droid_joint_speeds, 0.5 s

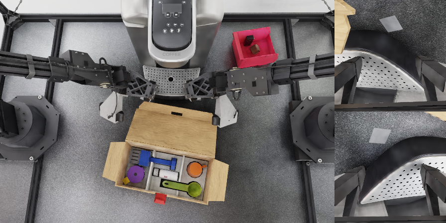R joints -15 10 37 -28 18 -100, 133 -69 36, 24 39 -89, -37 88 29, 62. L joints 18 9 41 13 14 122, 136 86 36, 20 -41 -89, 45 85 -28, 61. Camera -165 1 815, 27 2 -96, 1 -100 -2

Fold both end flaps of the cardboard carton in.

[-0.01, 0.00, 0.01, -0.02, -0.01, 0.01, 0.13, 0.00, 0.00, 0.00, 0.00, 0.00, 0.00, 0.14]
